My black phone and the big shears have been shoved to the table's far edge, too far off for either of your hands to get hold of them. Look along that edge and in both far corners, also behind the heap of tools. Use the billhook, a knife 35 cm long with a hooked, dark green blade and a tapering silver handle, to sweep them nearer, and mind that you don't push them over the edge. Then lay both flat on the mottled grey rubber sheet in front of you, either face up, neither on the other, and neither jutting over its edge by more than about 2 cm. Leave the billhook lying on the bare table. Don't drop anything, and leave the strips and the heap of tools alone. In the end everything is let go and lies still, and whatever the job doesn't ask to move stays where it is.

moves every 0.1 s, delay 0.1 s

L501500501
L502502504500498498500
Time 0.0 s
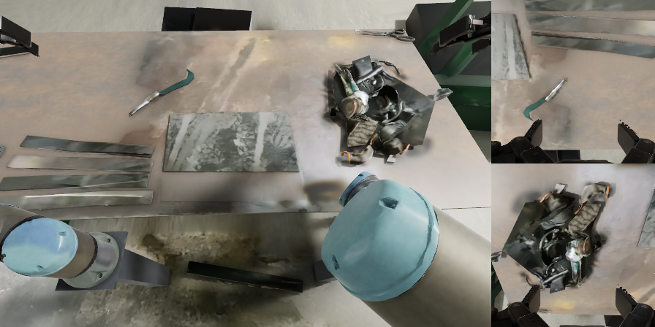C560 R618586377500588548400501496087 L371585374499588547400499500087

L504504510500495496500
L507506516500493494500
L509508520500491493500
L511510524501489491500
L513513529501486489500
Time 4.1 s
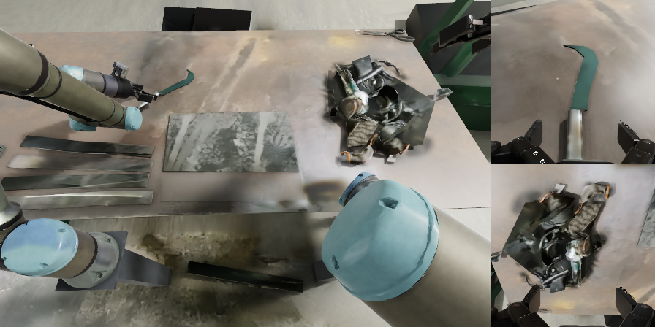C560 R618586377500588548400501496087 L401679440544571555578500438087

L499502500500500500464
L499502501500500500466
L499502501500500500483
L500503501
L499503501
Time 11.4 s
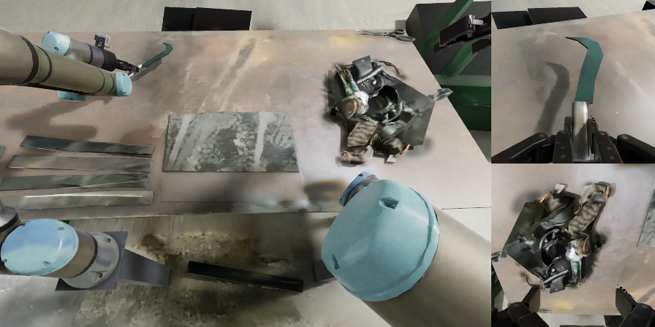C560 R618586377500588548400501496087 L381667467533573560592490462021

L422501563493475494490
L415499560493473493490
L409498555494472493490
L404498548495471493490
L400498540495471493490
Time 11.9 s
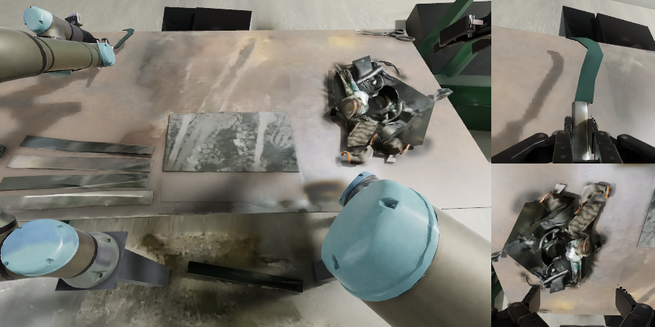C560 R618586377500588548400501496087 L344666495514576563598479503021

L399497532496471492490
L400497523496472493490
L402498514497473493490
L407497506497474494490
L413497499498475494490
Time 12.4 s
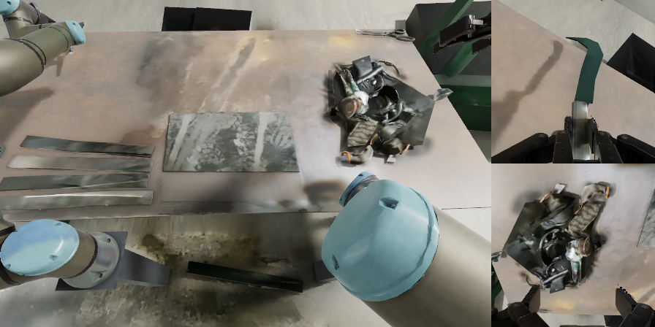C560 R618586377500588548400501496087 L299663508495579561584470546021

L421497495499477495490
L430498491499480495490
L441499489499483496490
L453500489499486497490
L465501490500490498490
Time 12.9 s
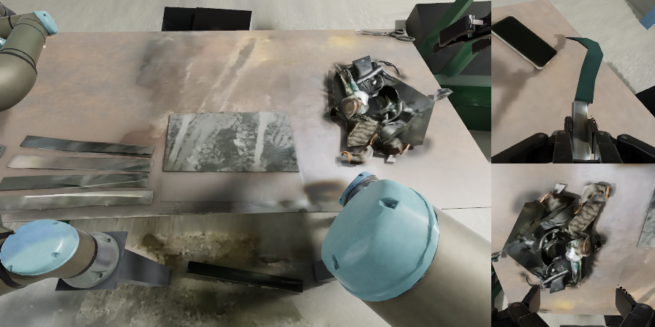C560 R618586377500588548400501496087 L266660505482581556562465570021

L479502493500494498490
L491503496
L499504500
L500504500
L500504500
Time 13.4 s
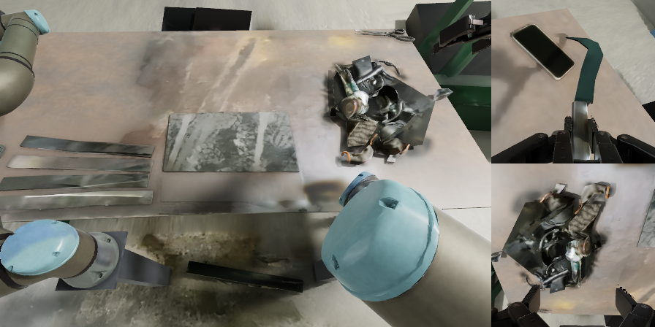C560 R618586377500588548400501496087 L258660503479581555556464575021

L501503499
L501503499
L500503499
hold
hold
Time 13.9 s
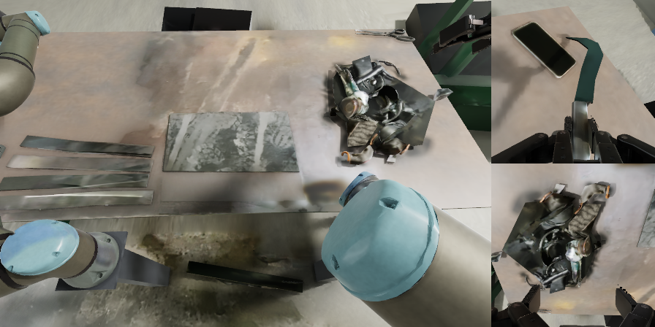C560 R618586377500588548400501496087 L258661503479581555556464575021

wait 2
L497506498
L493510496499500501490
L491513494
L493510496
L497511498
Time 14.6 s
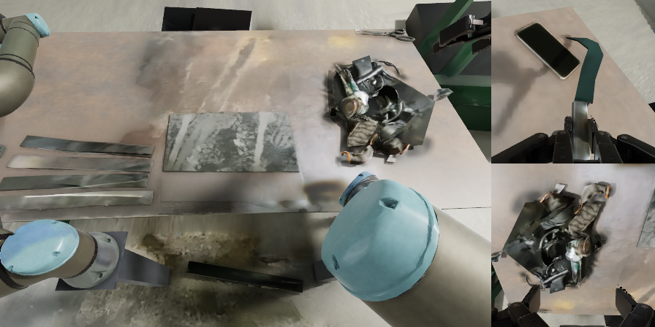C560 R618586377500588548400501496087 L256664502478581554556465575021

L499513500
L500512500
L500509500
L502504495
L504503489500499500490
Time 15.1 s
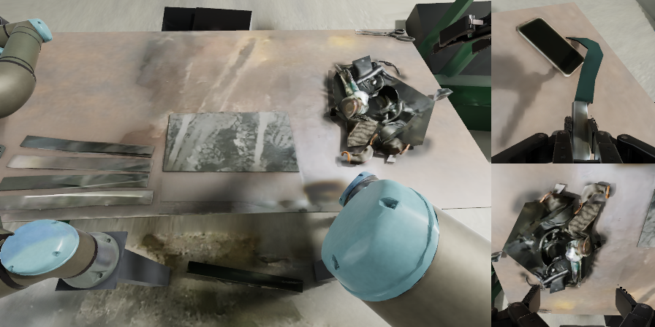C560 R618586377500588548400501496087 L256668501478581554556465575021

L506501484
L505496485
L506497485500499500490
L506497485
L505498488
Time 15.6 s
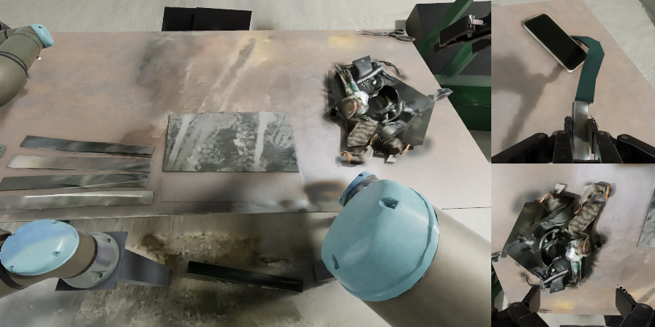C560 R618586377500588548400501496087 L258669495478582553555465576021

L505498490500499500490
L506497489
L507497486500498500490
L507497485
L507497486
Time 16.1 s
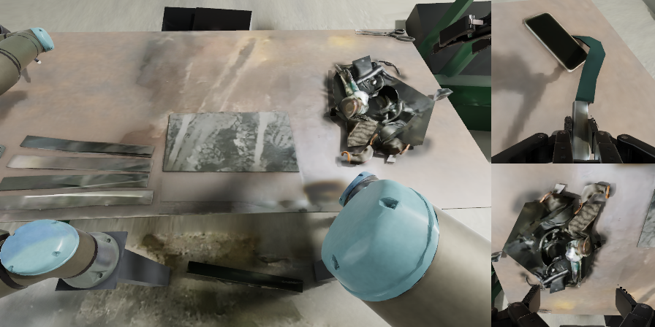C560 R618586377500588548400501496087 L260669488477582552553466577021

L507497486501499500490
L506497489
L506497489
L506497488
L507497486500499500490
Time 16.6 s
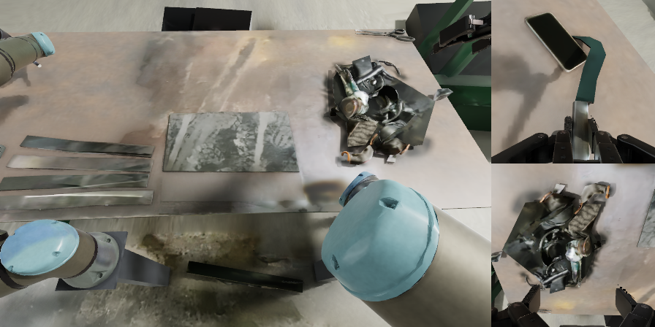C560 R618586377500588548400501496087 L263669482476582553552465578021

L507497486
L507498486
L506498487
L506498489501499501490
L505497491
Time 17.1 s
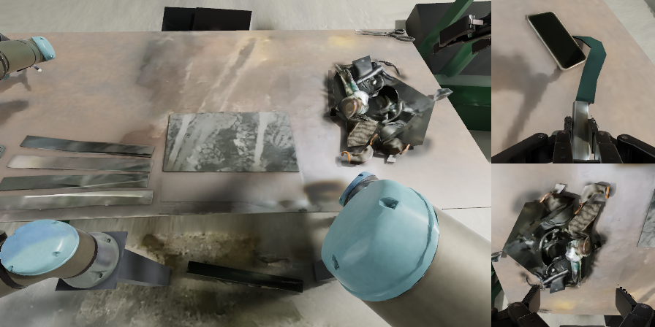C560 R618586377500588548400501496087 L266669476476582552552465578021

L505497491
L504497492
L504498492
L503498494
L503498494
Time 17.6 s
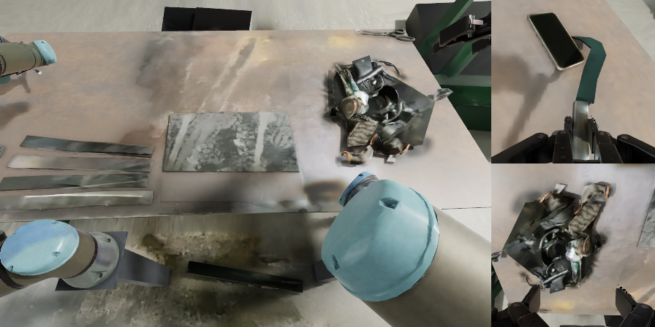C560 R618586377500588548400501496087 L267669472475581552551465579021

L502497495
L503498495
L502497496
L502498496
L502498496
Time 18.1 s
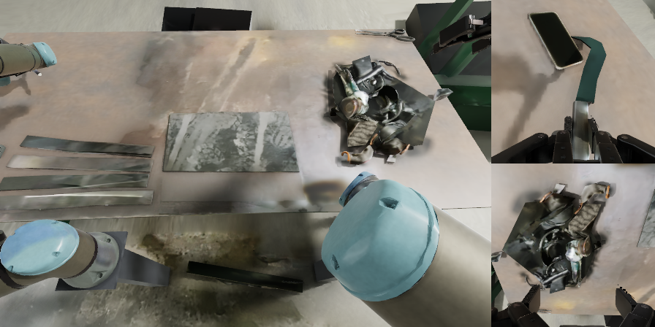C560 R618586377500588548400501496087 L268669469475581552551465579021

L502498496
L501498497
L501498498
L501498498
L501498497
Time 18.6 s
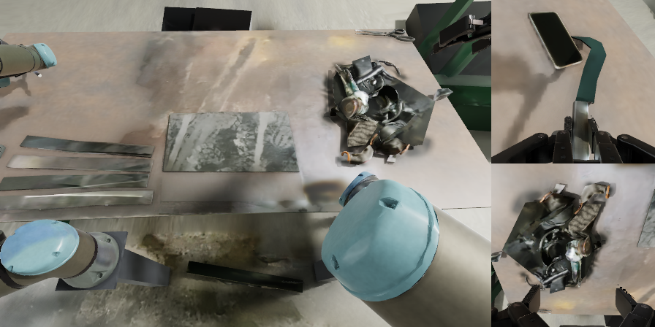C560 R618586377500588548400501496087 L269669468475581552551465579021

L501498497
L501498497
L501497497
L501497498
L501498498
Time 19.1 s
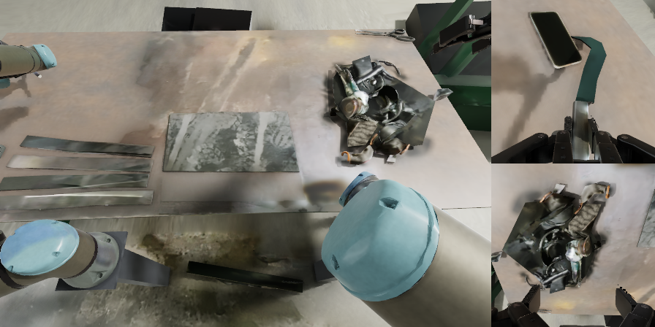C560 R618586377500588548400501496087 L270669467475581552551465579021

L501498498
L501498498
L500497499
L500497500
L500497500
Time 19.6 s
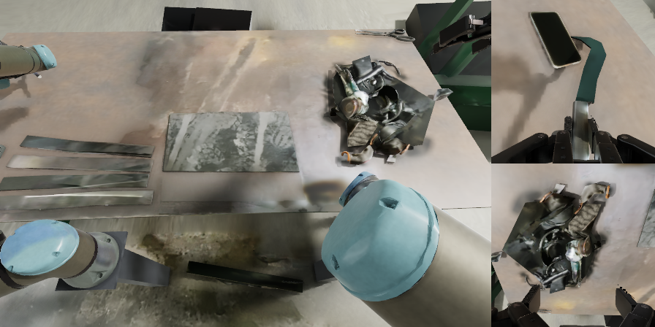C560 R618586377500588548400501496087 L270669466475581552551465579021

L500497500
L500498500
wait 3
L497499495499501500490
L494499490499503499490
L492499485499505499490
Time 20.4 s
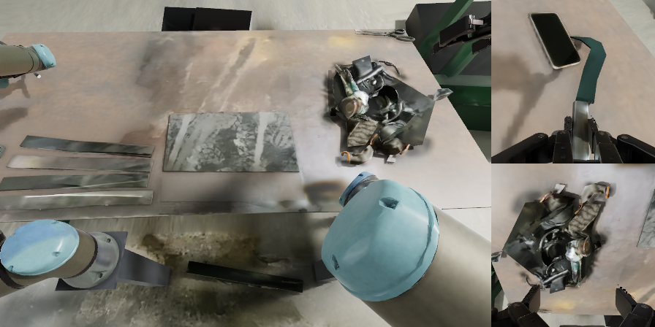C560 R618586377500588548400501496087 L269668465476582552552466578021

L492499485499506499490
L492500485498506500490
L493499488499505500490
L493500487499504500490
L492500487499504500490
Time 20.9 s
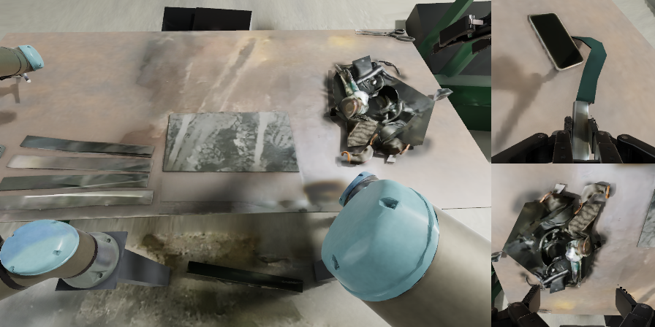C560 R618586377500588548400501496087 L266667459481582553558466574021

L491499485499505500490
L492499485499506500490
L492499485499506500490
L493500488499505500490
L493500488499505500490
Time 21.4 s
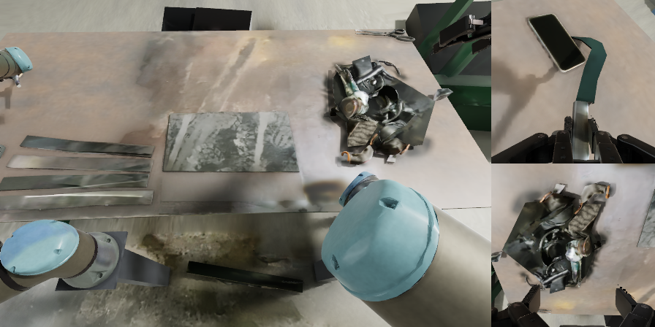C560 R618586377500588548400501496087 L262667453485583553564467569021

L493500487499505499490
L492499485498505499490
L492499485498505499490
L492499485499505500490
L493499488499505500490
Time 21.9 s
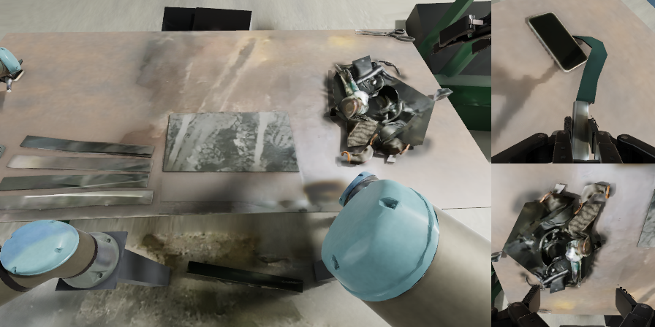C560 R618586377500588548400501496087 L259667447490584553569468565021

L497499487499501500490
L501498486498498500490
L504498484499496500490
L504498484498496501490
L505498485499496500490
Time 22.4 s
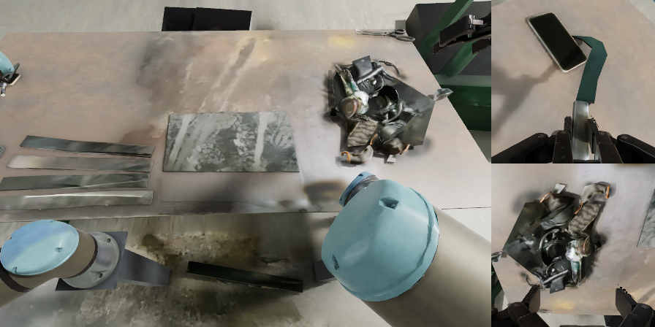C560 R618586377500588548400501496087 L259666440490585551569469565021

L504498487498496500490
L503498488499497500490
L502499486498497501490
L503499484498497500490
L503498484498497500490
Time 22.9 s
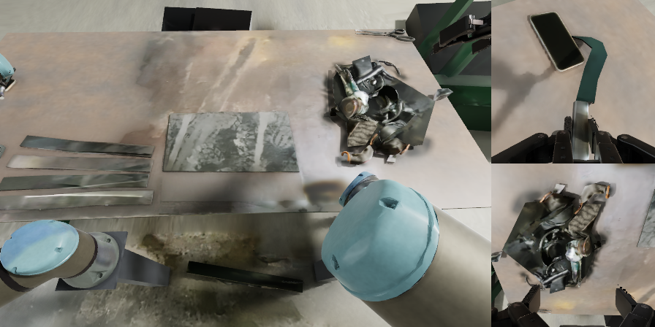C560 R618586377500588548400501496087 L260665434486587548565471570021

L504498484498497500490
L503499483498497500490
L502499488499497500490
L500500488
L498500486
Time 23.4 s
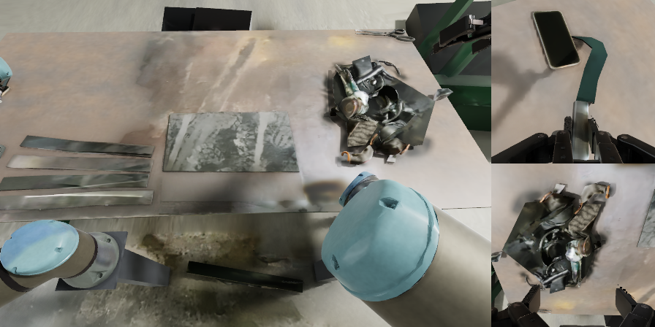C560 R618586377500588548400501496087 L261664427485588546562473573021

L497500483500501500490
L498500484
L498500484
L498500484499501500490
L497500486
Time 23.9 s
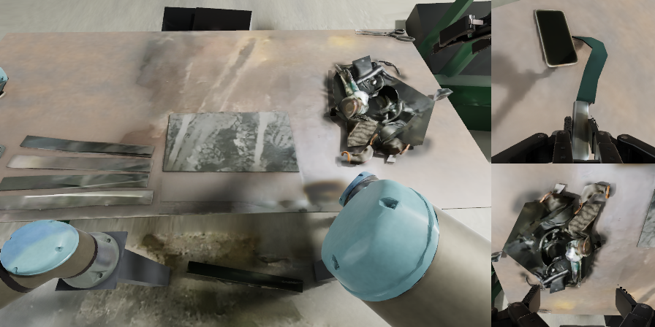C560 R618586377500588548400501496087 L261664420485588546563473573021

L499495494
L500489500
L500468503
L500450503
L500442502
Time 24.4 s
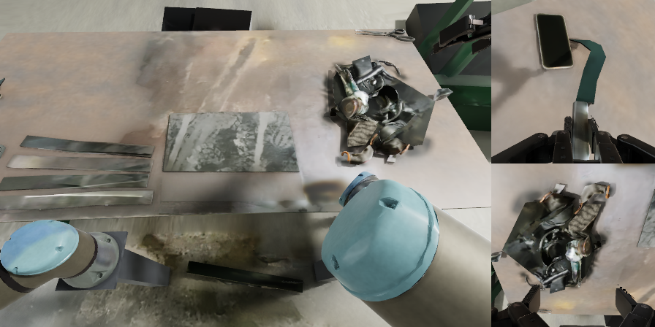C560 R618586377500588548400501496087 L260657418485588545563473573021

L501446501
L501468501
L501485501
hold
hold
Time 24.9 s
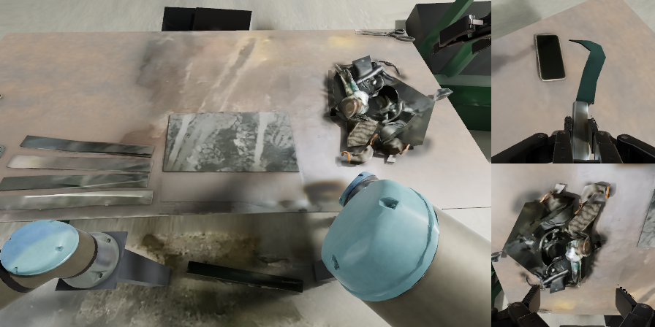C560 R618586377500588548400501496087 L260641418485588545563473573021

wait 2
L503502506
L512505519500502501490
L526511539499504503490
L543516559498506505490
L560520575497507506490
L578523587497508507490
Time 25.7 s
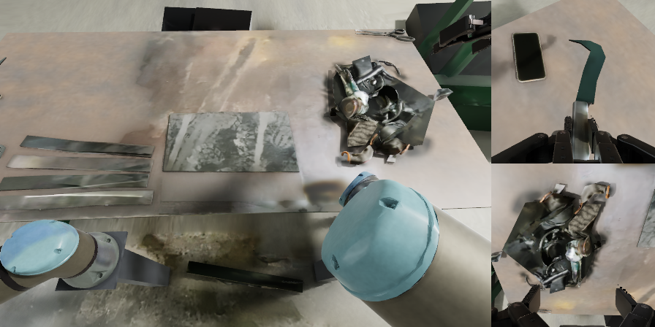C560 R618586377500588548400501496087 L271644433484588544568477570021

L597527595498509508490
L617529597499510509490
L580520562499507506490
L592520559500507507490
L614523562501509508490
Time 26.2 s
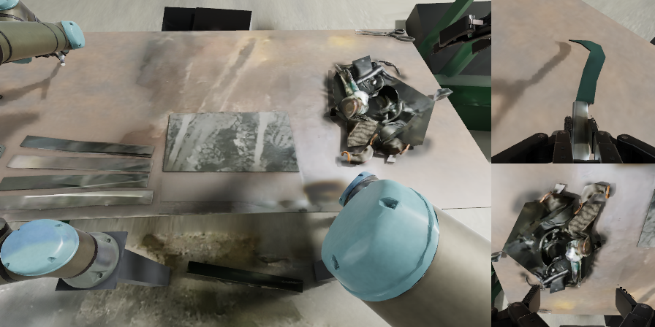C560 R618586377500588548400501496087 L313655470479587544579488561021

L605520555502508507490
L609519545502508507490
L630522542504508508490
L619520537503508506490
L616518524505508506490
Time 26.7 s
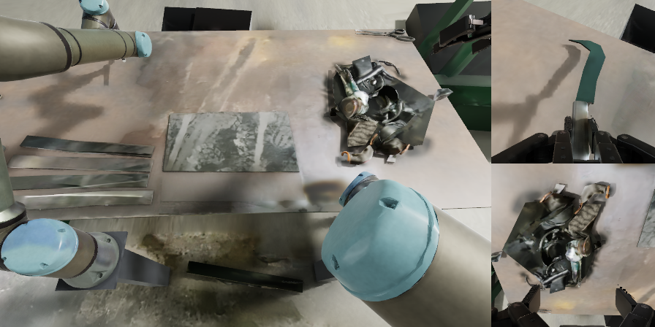C560 R618586377500588548400501496087 L368664493476583551587496549021

L632519516506509506490
L620517514505508505490
L611516504505507505490
L617516495506507505490
L607515494505507504490
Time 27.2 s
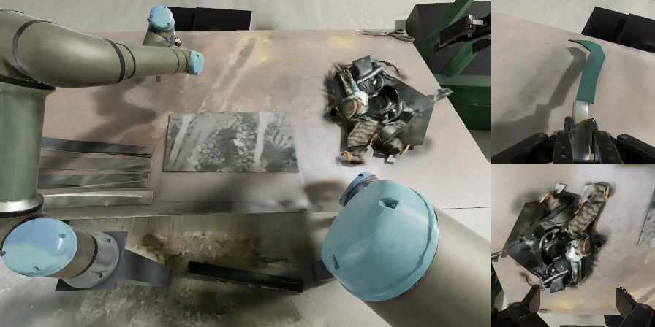C560 R618586377500588548400501496087 L419671498476576560592500538021

L591512488505506503490
L588511484506506503490
L610514477507508502490
L579511480505505502490
L548507487503503501490
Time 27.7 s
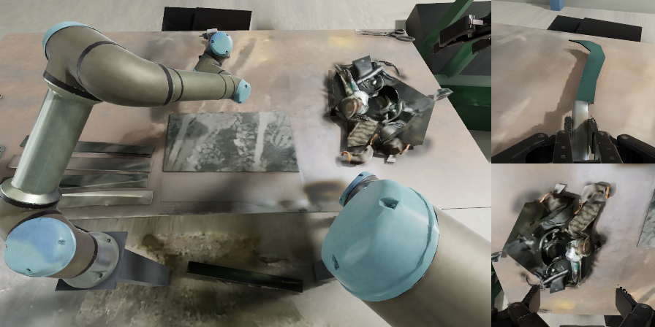C560 R618586377500588548400501496087 L466677491479569569596501528021

L521504494
L505502499
hold
hold
hold
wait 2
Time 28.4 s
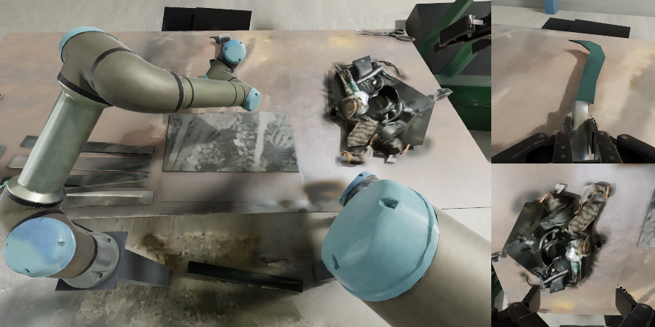C560 R618586377500588548400501496087 L474678489480567571597501526021

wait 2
L500506500
L500512500
L500517499
L500515499
L500511499
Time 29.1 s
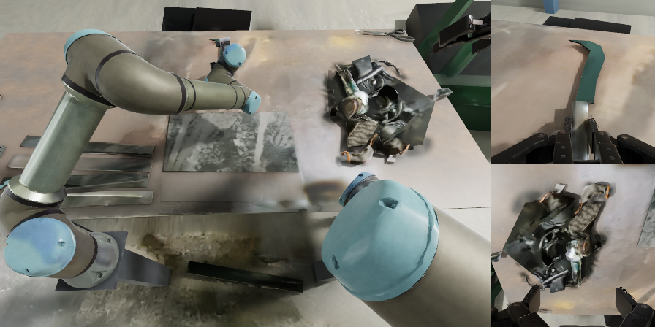C560 R618586377500588548400501496087 L474682489480567571597501526021

L500507499
L500504500500501500520
L500502500500501500520
L500502499500500500520
L498502499500500500512
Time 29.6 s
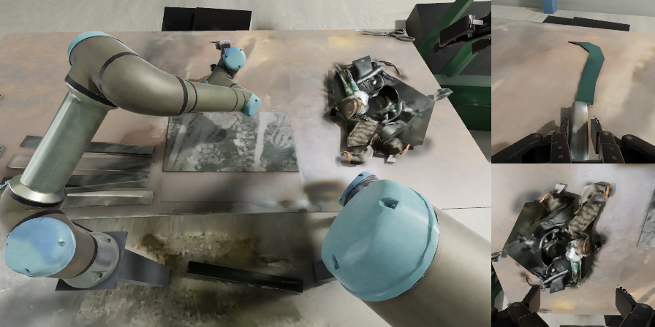C560 R618586377500588548400501496087 L475684489481567572597501525035

L498502499
hold
hold
hold
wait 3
L500482500500500500540
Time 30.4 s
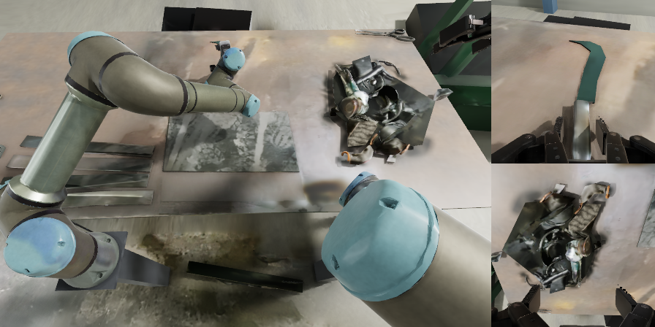C560 R618586377500588548400501496087 L474685488481567572597501525041

L500465500500500500540
L500451500500500500540
L500450500500500500531
L501467500500500500517
L501484501500500500505
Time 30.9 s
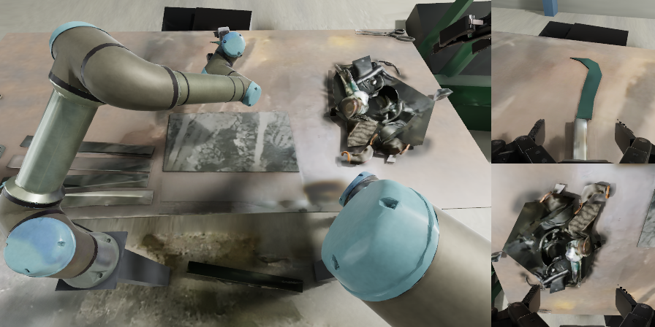C560 R618586377500588548400501496087 L474669488481567571597501525085

L501498500
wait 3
L494500503500499500500
L476502513499497500500
L448505526497495500500
L417510538494492500500
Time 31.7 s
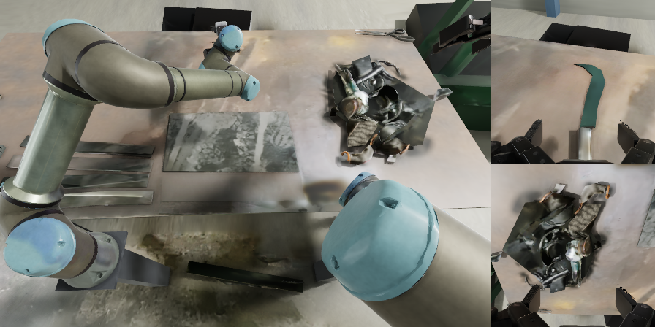C560 R618586377500588548400501496087 L469667491479568570596501527087

L389513544492490500500
L362514546490487500500
L339515542489486499500
L391510525493491499500
L379512517493490498500
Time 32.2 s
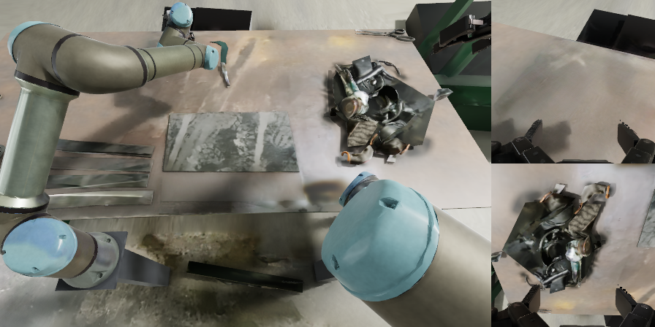C560 R618586377500588548400501496087 L413672510468577556590505543087

L352513509491488497500
L367511507492489497500
L365511495492489496500
L343512480492486494500
L360510482493488495500
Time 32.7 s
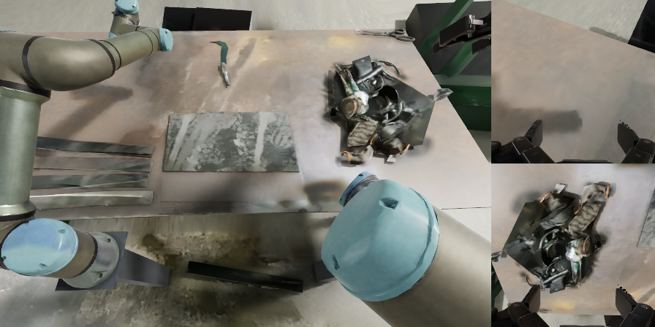C560 R618586377500588548400501496087 L345677512464585538580507560087

L364510469494488494500
L350510453494487493500
L367509457495488494500
L379508447496490494500
L374508434496488493500
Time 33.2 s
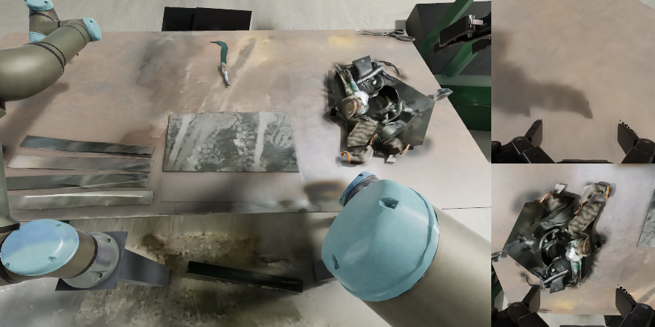C560 R618586377500588548400501496087 L290681497466591525569506572087

L388506440496489493500
L405506439497490493500
L406506431498491493500
L417505439499492495500
L434504445499493495500
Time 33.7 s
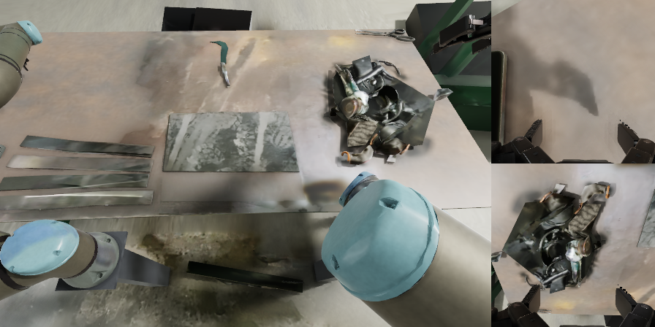C560 R618586377500588548400501496087 L240683467473595516557503582087

L442504447499493495500
L434502438499492495500
L462503461500495497500
L484502483
L496502496
